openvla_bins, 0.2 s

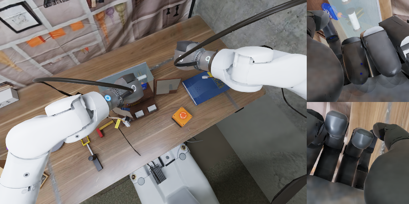R 139 -174 561, 37 -42 83, 87 46 -16, 0, tips -37 -155 231, -40 -161 231, -11 -127 172, 11 -127 167, 23 -134 139. L -102 -25 559, -44 -10 89, 66 -71 25, 0, tips -58 163 212, -65 169 217, -32 148 128, -13 151 125, 2 166 111. Camera 776, 0 -33 -94

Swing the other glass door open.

128 128 128 128 128 128 0 128 128 128 128 128 128 128 128 128 128 128 128 128 128 128 129 128 133 127 128 127 0 128 128 128 128 128 128 128 128 128 128 128 128 128 128 128
